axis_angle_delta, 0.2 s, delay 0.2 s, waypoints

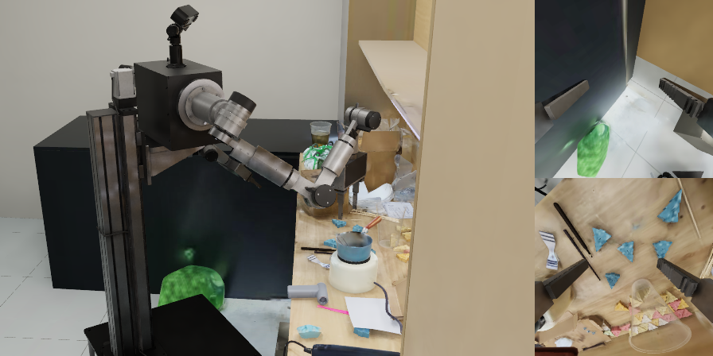R 461 -421 109, 0 0 -100, 91 42 0, 92. L 590 401 -86, 72 2 -69, 3 -100 0, 92. Base. Head -39 39. Camera -660 -1771 852, 49 80 -34, 85 -52 0

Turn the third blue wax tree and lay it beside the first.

right position: 0.4 0.4 -1.9; rotation: 0.52 -0.31 -0.80 0.1; gripper: 5.0
left position: 0.0 0.0 0.0; rotation: 0.80 0.03 -0.60 0.2; gripper: 9.2
base: 0.0 0.0 0.0
